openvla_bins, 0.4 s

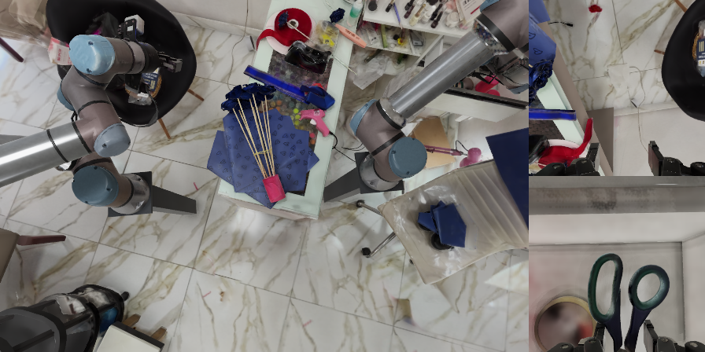R 863 -448 1204, 0 19 98, -97 -25 5, 41. L -289 -362 832, 25 -36 90, -91 -41 8, 53. Camera 1014, -1 -18 -98

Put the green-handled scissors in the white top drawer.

127 128 129 128 128 128 2 128 128 128 128 128 128 153
